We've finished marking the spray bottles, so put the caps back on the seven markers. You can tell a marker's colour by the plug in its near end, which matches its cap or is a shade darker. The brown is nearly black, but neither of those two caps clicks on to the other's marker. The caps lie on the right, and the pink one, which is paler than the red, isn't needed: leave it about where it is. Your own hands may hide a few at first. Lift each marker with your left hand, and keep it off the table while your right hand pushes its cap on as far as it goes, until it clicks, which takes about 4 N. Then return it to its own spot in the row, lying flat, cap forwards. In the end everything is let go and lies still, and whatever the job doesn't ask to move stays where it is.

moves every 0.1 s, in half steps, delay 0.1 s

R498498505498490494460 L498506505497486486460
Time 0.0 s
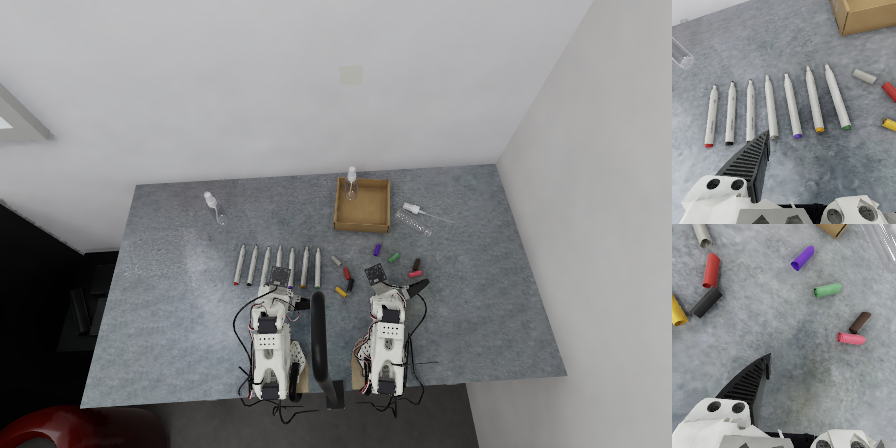C562 R523713317505581558591472531113 L460700316499566575598517486113

R497494510498482490460 L498508511495472470460
R492496514493466481460 L494508519494452451460
R490494519491454476460 L492508524494438440460
R486496525488442468460 L491510527493432436460
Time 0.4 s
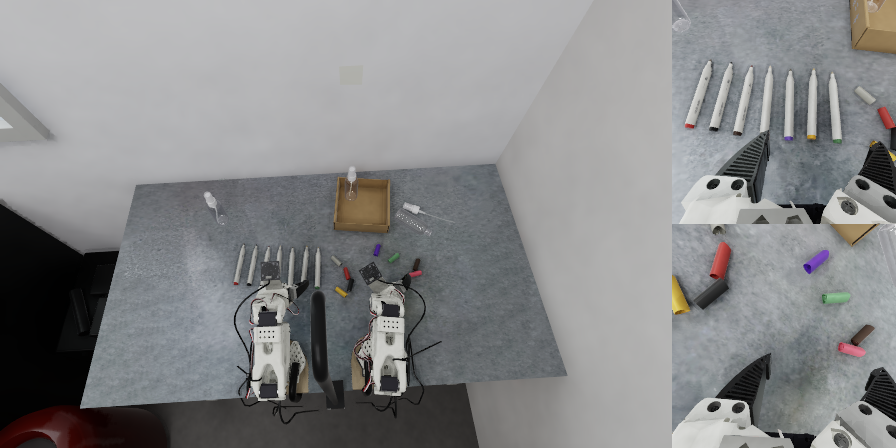C562 R522714318503584554582467547065 L460702319498571571599491511066

R481494529487432464466 L492512529492430434465
R475496531485420461482 L489514528495426436481
R472496534486410458493 L488514526496426438492
R471498530484406459500 L490514523494424440500
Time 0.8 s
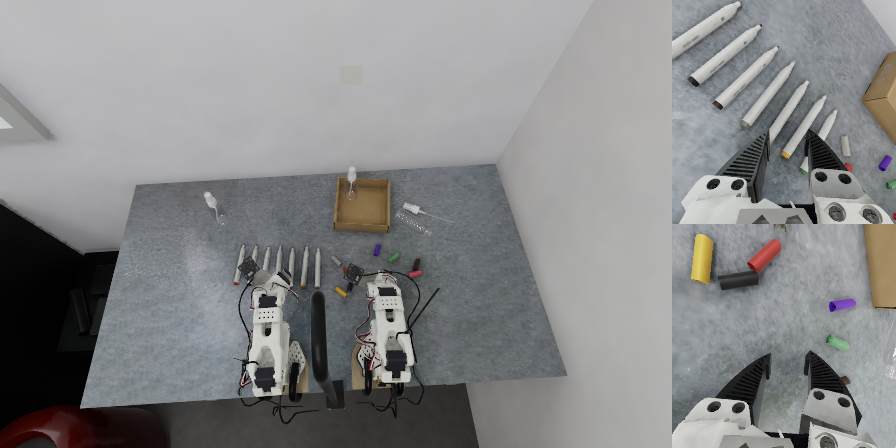C562 R517713324498589545534458584026 L458706323497577563566454560026

R468500529483406461500 L489512521495422442500
R466502528485406465500 L488512519496422444500
R466502528488404468500 L487514518497420446500
R464504524486404469500 L488514513497418446500
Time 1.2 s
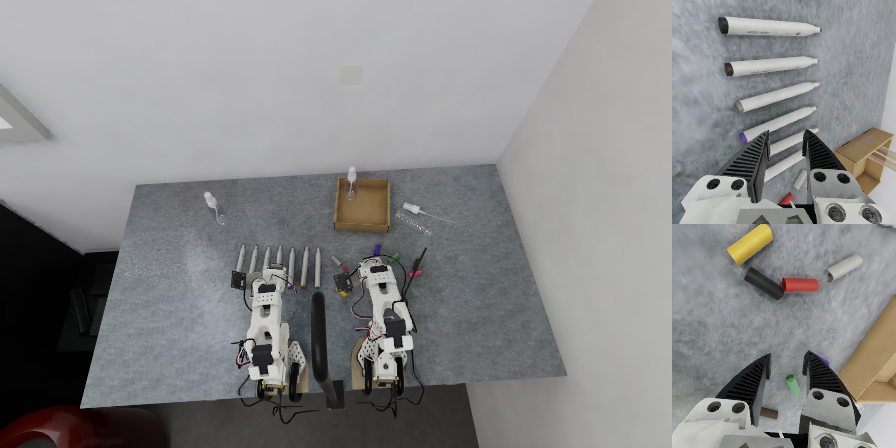C562 R511714330495594533461467586025 L456710326496583555501445584025

R464506524488402473500 L487514511495418448500
R463508520488402475500 L488514509497416452500
R462508519487402477500 L489516506498416454500
R461508517488400479500 L489518506498414454500
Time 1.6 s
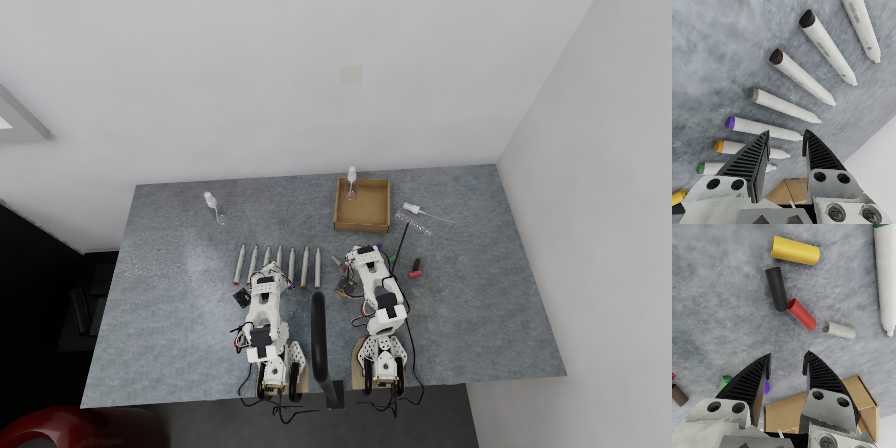C562 R503715333495598520408488538025 L454714327495589546435462566025

R463510516488400481500 L489516506496412456500
R463510514487400483500 L491512505497426465500
R461510515486400486500 L491510505500436472500
R468508512490418491500 L495506504501456480500
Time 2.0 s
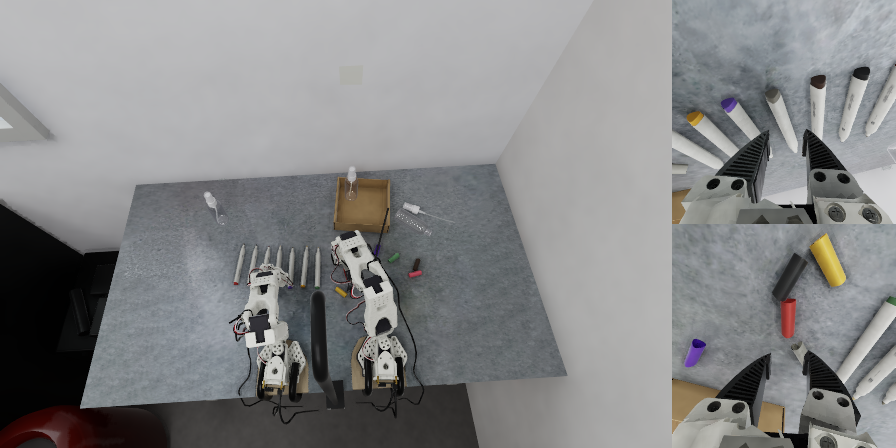C562 R495718336498600507406501466025 L452717327495592538402488518025

R476504509492436495500 L496502506502472489500
R485502506494458496500 L496500506504486494500
R489500506497476499500 L498498505504494499500
R497500503497488499500 L500496504
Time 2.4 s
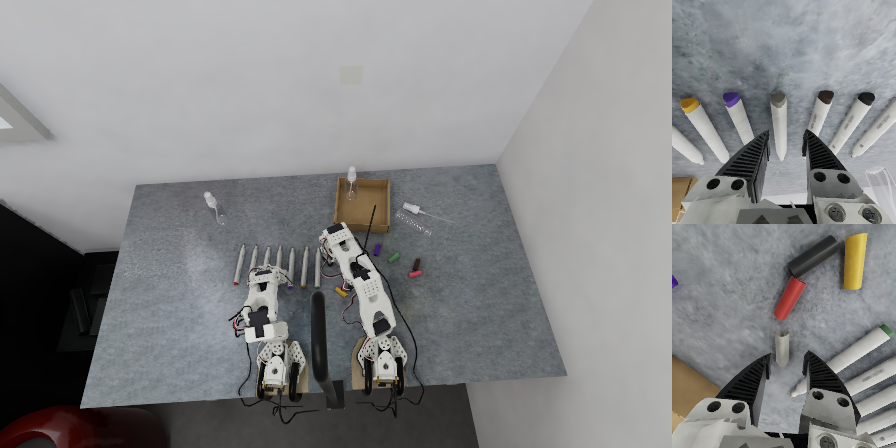C562 R490719337501600501427501432025 L451718327495593536400494502025

L500496506
L500498504
L498496505
L500496504
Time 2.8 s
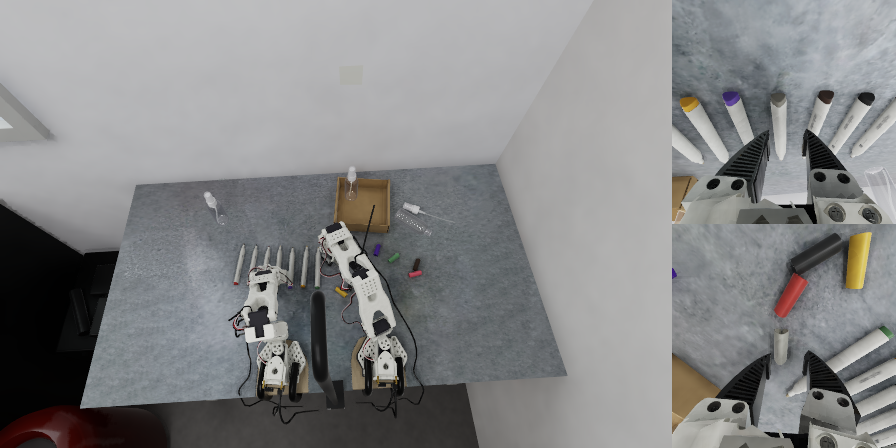C562 R490719337501600500429501429025 L451718327495593537400495501025

hold
hold
R506512504500506500500 L505512502502502499500
R509526507503512501500 L511526500502504499500
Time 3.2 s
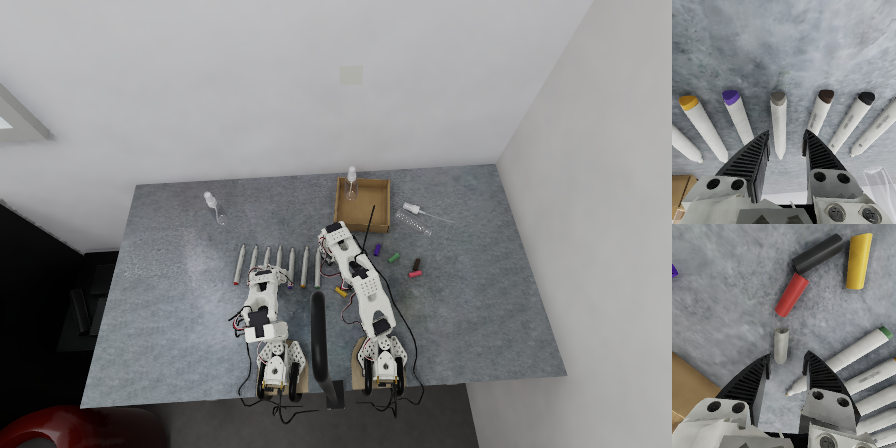C562 R490720337501600500430501429025 L451718328495592538400495500025

R508528503501508502500 L511530494
R507524497 L507528489
R499512496500502500475 L500516494498502501476
R492500497503500501475 L495506498499502503476
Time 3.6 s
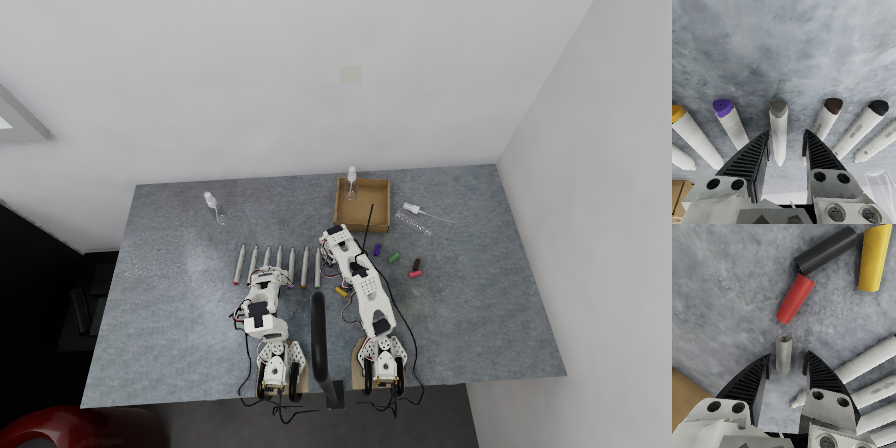C562 R490723338501600501428501430020 L451722329495591541400494499020

R492500497503500501486 L497502497498502501486
R497500499500500500490 L500502496498502501490
R499486498500500500490 L500488496498502501490
R499470498500502500490 L500474496498500501490
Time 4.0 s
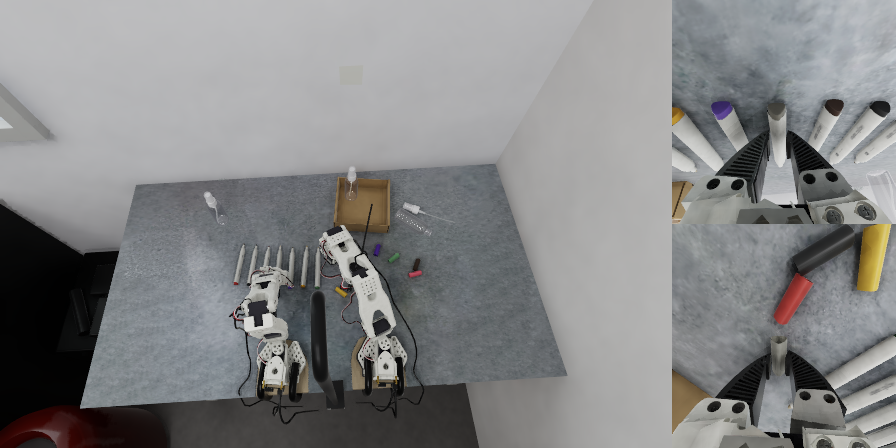C562 R490723338500600502428501430010 L451722329495591541400494500011

R504452505503512503490 L515464499503502497490
R509438514508522505490 L529458504509504495490
R515450529517546511490 L569474506518508487490
R521468539522566513490 L603490506528514477490
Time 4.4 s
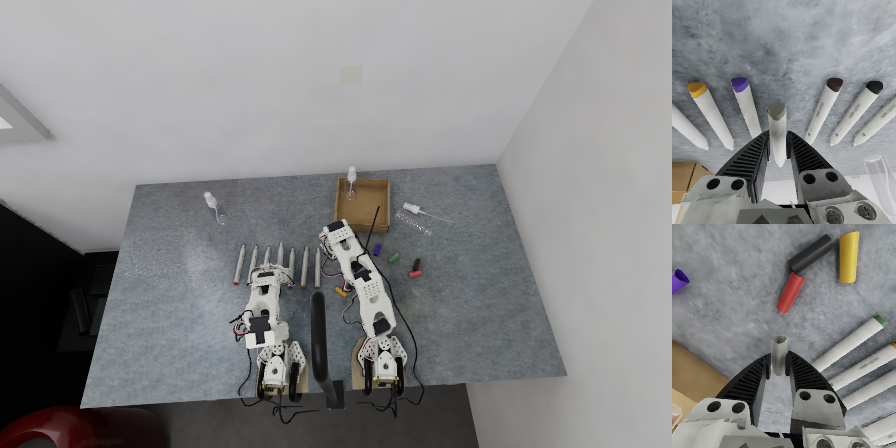C562 R491715338499600504421502439010 L455715329497589546400497500011

R526474539521570516490 L614504489523518470490
R526474539522568518490 L610504480519518465490
R528476534520568520490 L606510464513520461490
R531476531520566520490 L604514452506522459490
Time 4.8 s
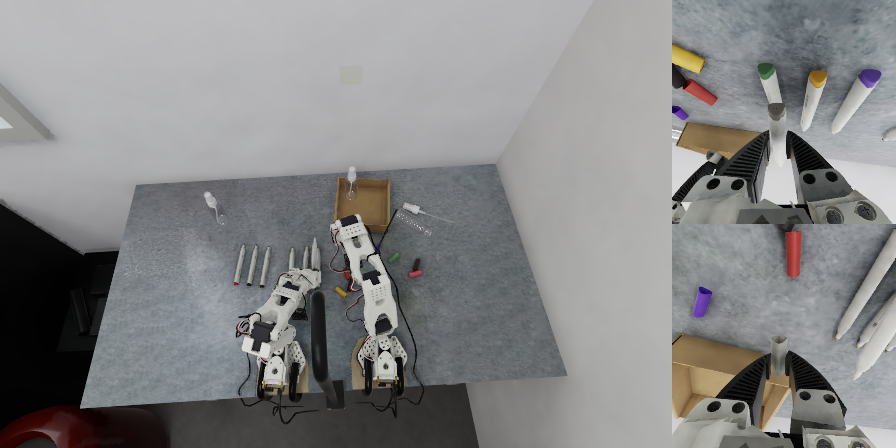C562 R495708347494598521401497484010 L478714328522576560403520511011

R517488506514540514490 L583514449500522466490
R500502483505514507490 L565510452498520471490
R497506480 L542508463497514480490
R498502488 L522510474494510489490
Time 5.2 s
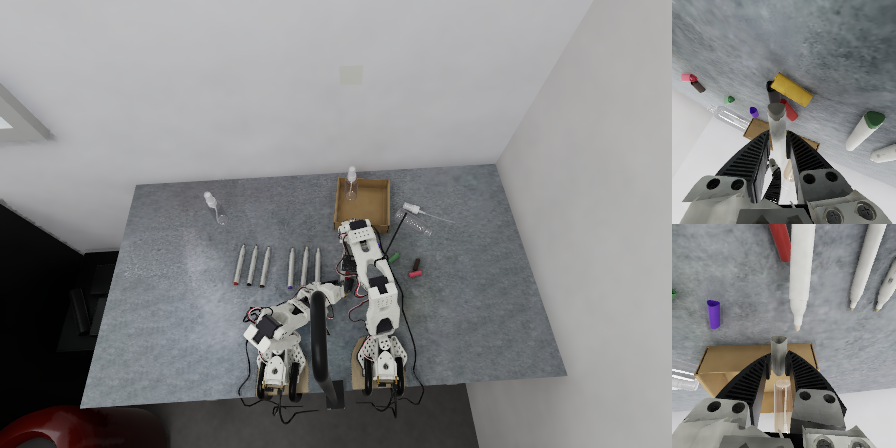C562 R498707347492595530401490507010 L494715321548565559413543524011

R498500494 L510508486497504497490
L503506490
L499504492
L499506492
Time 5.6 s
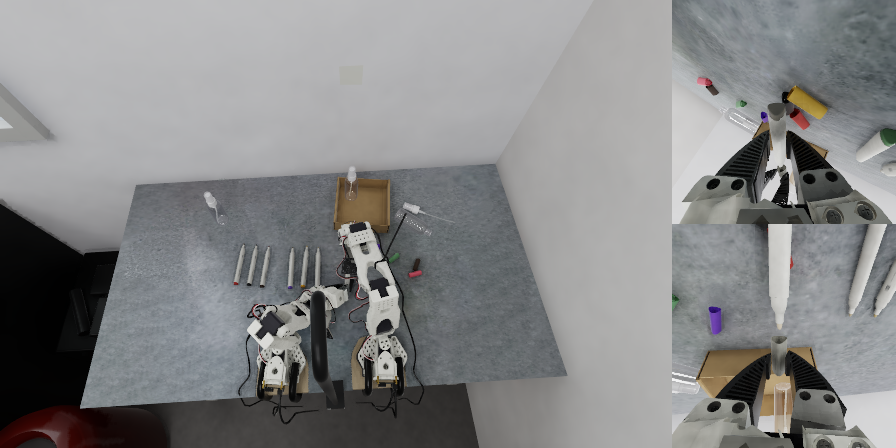C562 R498707346492595529401490507010 L496715319552563558415547525011

L499506492
L500504494
L500502496
L499502496
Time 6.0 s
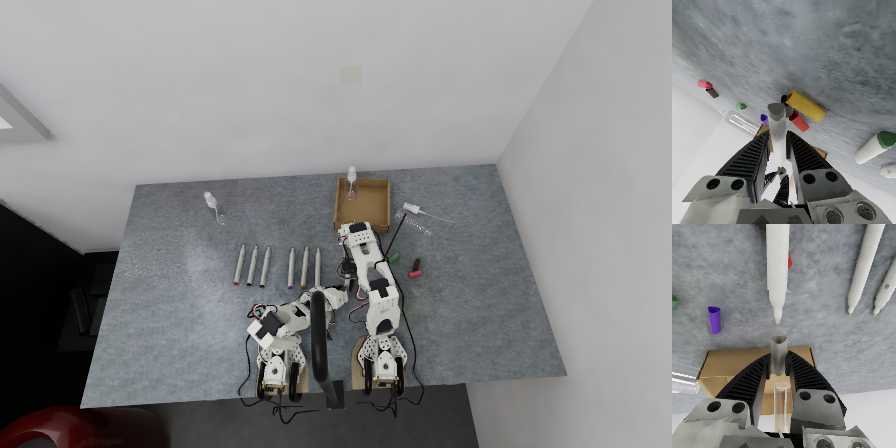C562 R498707346492595530401489508010 L496716319552564557415547525011

hold
hold
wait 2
R502502493503502501490
R503506486505502502490
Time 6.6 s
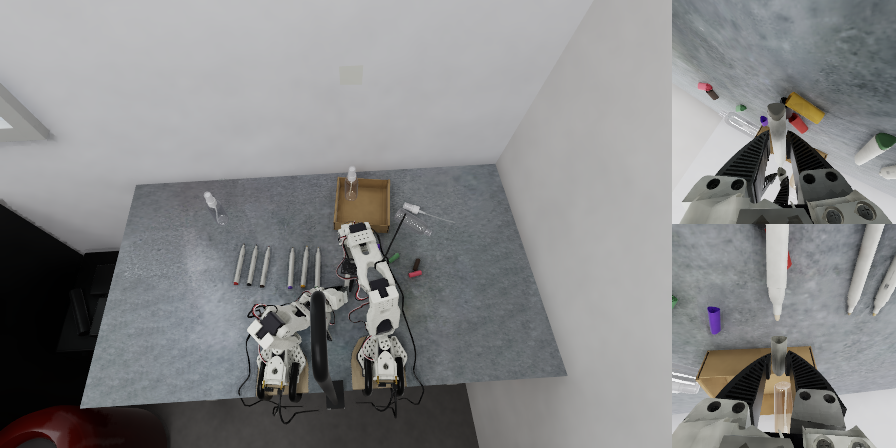C562 R498707346492595531401489508010 L496716318552564556415546525011

R503506486
R500504489503500501490
R498502490
R500504487
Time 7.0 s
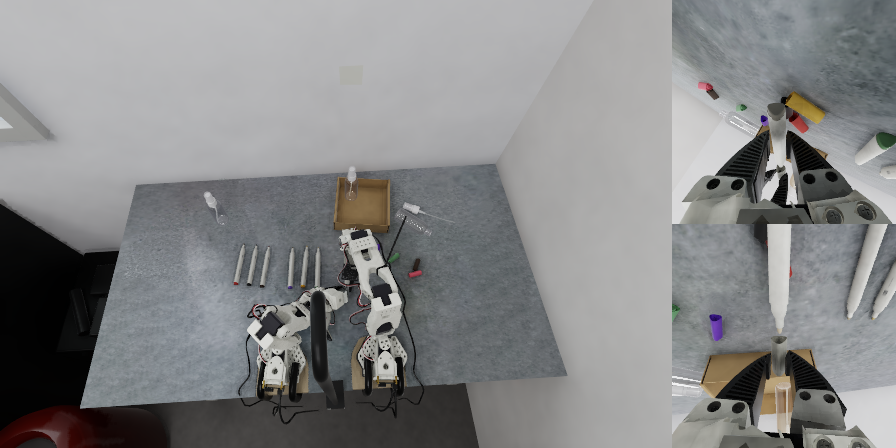C562 R498708344491594533401487509010 L496716318552564556415546525011

R499504485503500501490
R499506481503502503490
R499510475498500501490 L502496506502500499490
R501516470493498498490 L502490512505498496490
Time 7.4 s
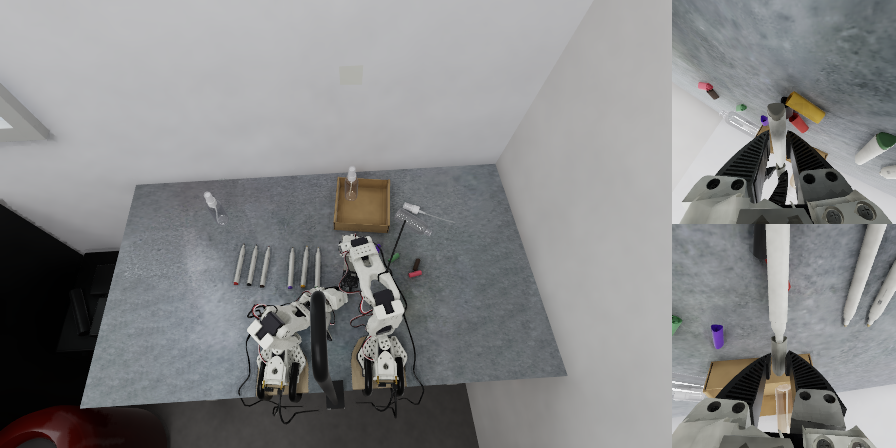C562 R498708341490593536401485509010 L496716318552564556415546525011

R499516470493498498490 L502490510505496496490
R498516473 L502494506
R498518473 L502494506
R496518474496498500490 L502494506
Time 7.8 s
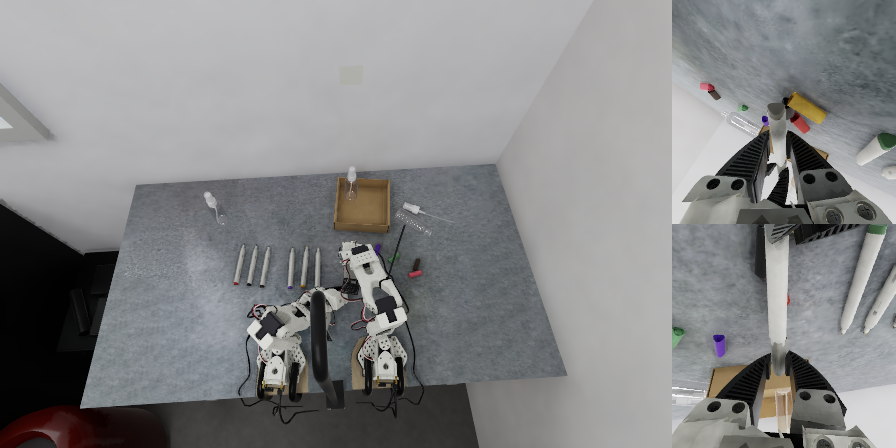C562 R498709338488592537402484509010 L496716318552564556415546526011

R496520472494498500490 L501494508
R498524467491498499490 L502492510
R498522471490496497490 L504492509
R500520477488496496490 L503492507
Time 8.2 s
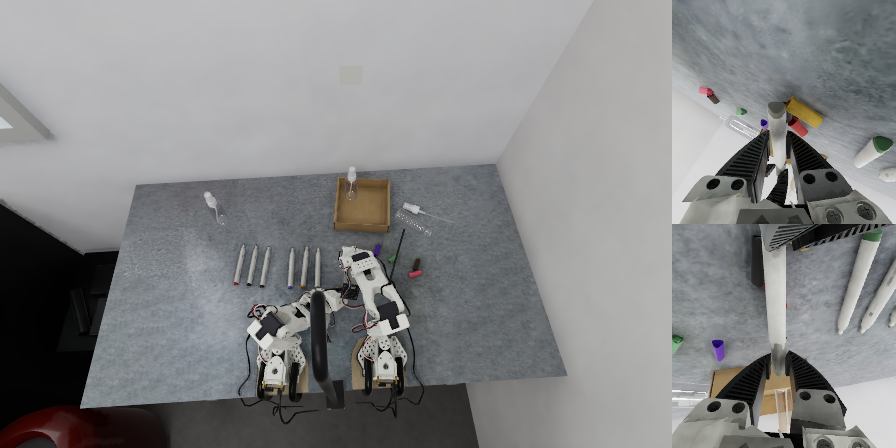C562 R497710336486590541402481509010 L496717317552566555415546526011

R500518478487496494490 L503492507
R500518478488496496490 L503492507
R500520478487496494490 L503492507
R500518478487496494490 L502494506
R501516480490496495490 L502494506
R501516480488496496490 L502494506
R502514482490498495490 L502494506
R506506493489498493514 L502494506
R511496507488498492514 L502494506
R511480511492500495512 L502494506
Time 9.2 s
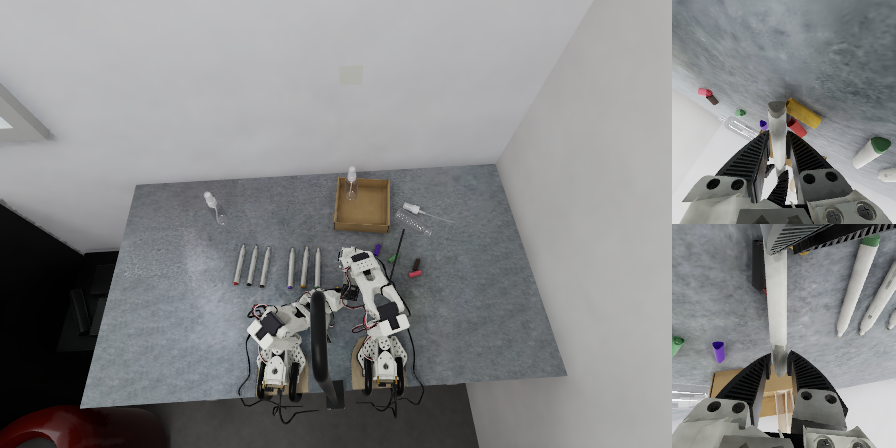C562 R498712333488593534402485509016 L497715319553562558416547526011

R506446532513502501500 L491522482491504510490
R507444529511504502500 L478520491492500518490
R507442529510504503500 L466516506492496524490
R515464533504506500500 L438506528494486534490
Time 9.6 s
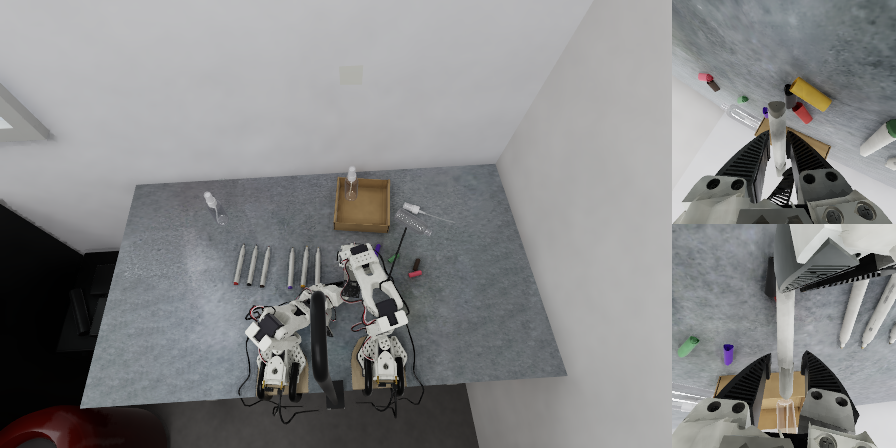C562 R498707334491596528401488508024 L495714321550564559414544525011

R524486536499510498500 L419500541495482538490
R529498532495512498500 L410494540493480539490
R529496532497512499500 L405496532486482537490
R529498532497510499500 L401498520479484536490
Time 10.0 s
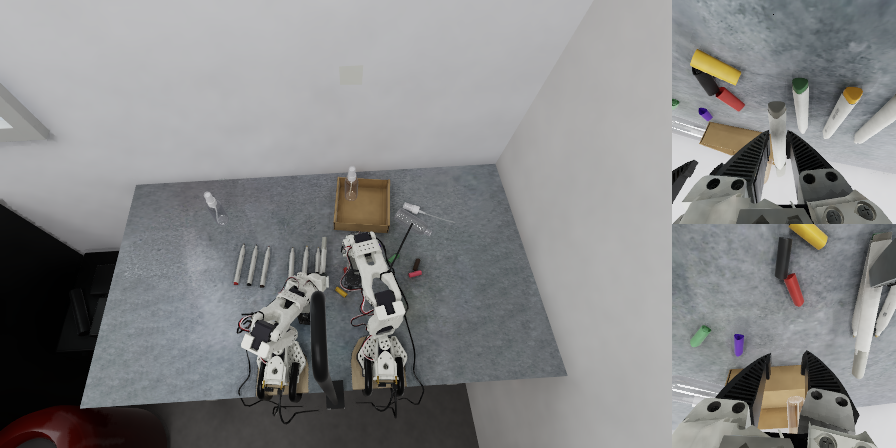C562 R502707337495597522401491514024 L478715328523578559403520512011

R531500531497510499500 L398504508474486533490
R530504529497510499500 L408510499473488525490
R532506528497512499500 L415514491475490518490
R532506528498512501500 L438512489479494512490
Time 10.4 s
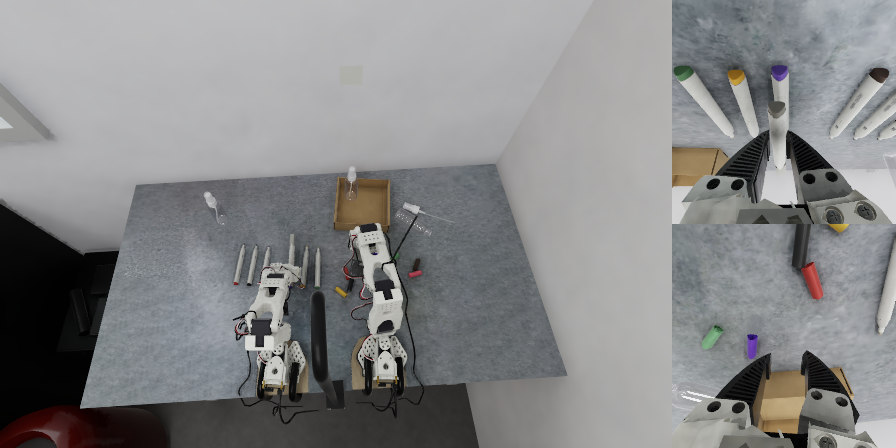C562 R506710341498599514402495520024 L458715330500588547400499501011

R530508529500510500500 L458512490483494506490
R531510527500508500500 L482524492491498504490
R531512525498510501500 L495534493
R530512523498510501500 L502530493
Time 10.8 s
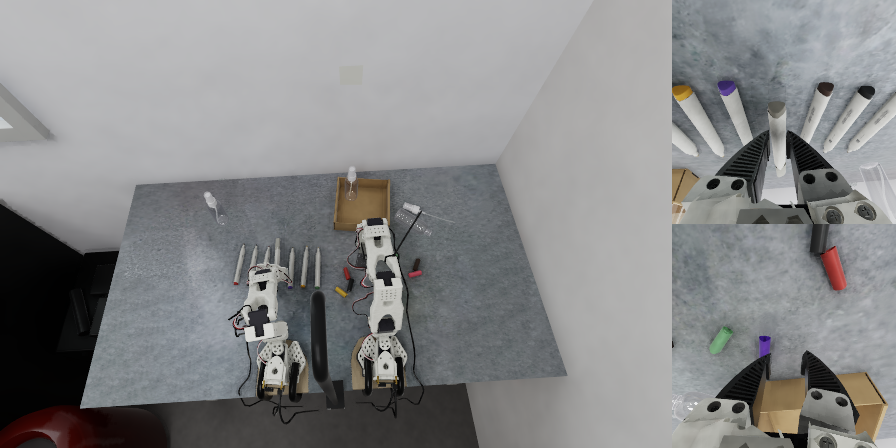C562 R511714343499600507403498525024 L451718329495592540400495498011

R530510523500508500500 L502526489
R530508523500508500500 L502518493
R528508524500508500500 L501512491
R525504521503506501500 L500506494496500500514
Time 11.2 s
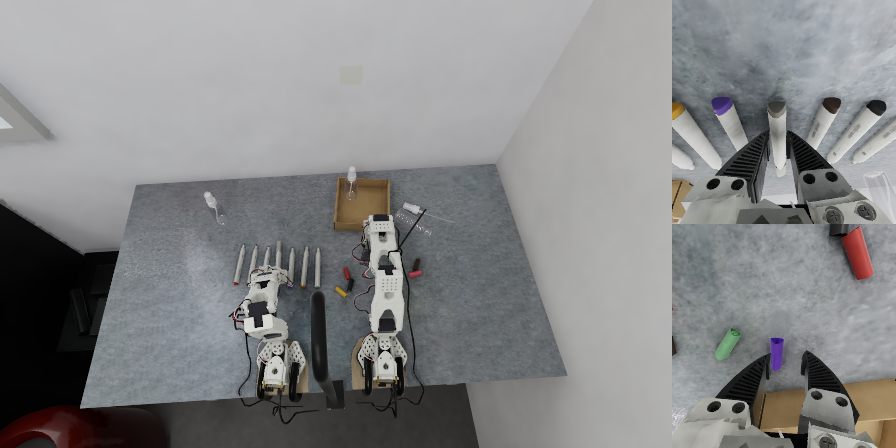C562 R515718345500600500404500530024 L451722329495592540400495498011

R522502518504506500500 L500504494497500499509
R517496517506504500500 L506496498499500498507
R512492515508504499500 L509488501
R512490515511504500500 L509476501500502500505
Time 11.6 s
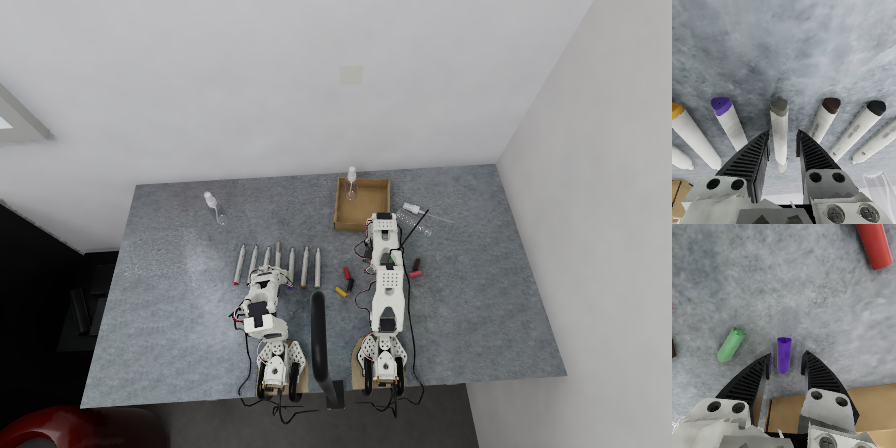C562 R517720346499600497405500531024 L451722328495592539400495498019

R511490513511504500500 L504468499500502500505
R511488513509504501500 L518474497500502496500
R512488515509504501500 L533488492497502493500
R506494511506502500500 L540496493499504492500
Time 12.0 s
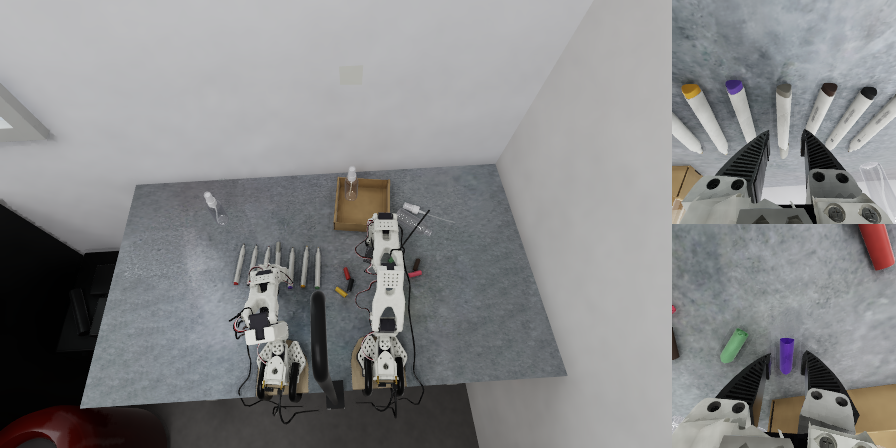C562 R518720346499600497405500532024 L453717328496592540400497497024

R505496507 L541500495502504493500
R501496504 L535510491498504494500
L527518488493504494500
L516512492
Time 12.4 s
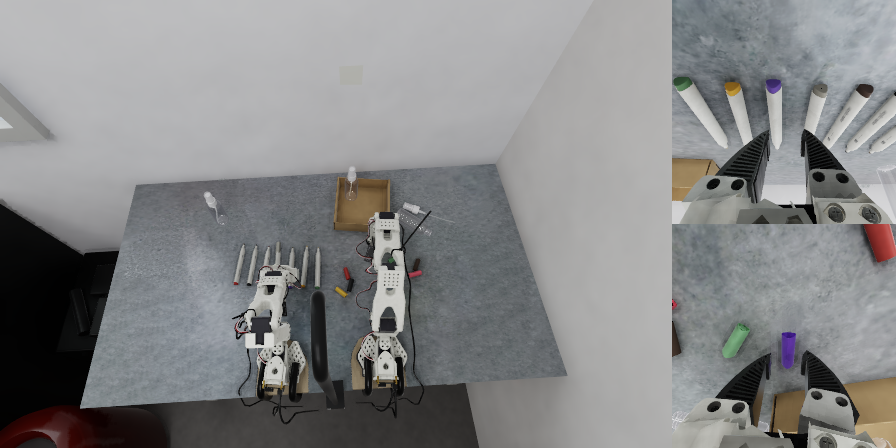C562 R518719346499600498406500533024 L459716328501591540400502498024

L508508493
L504504494
L504504494
L504504494
L506504493
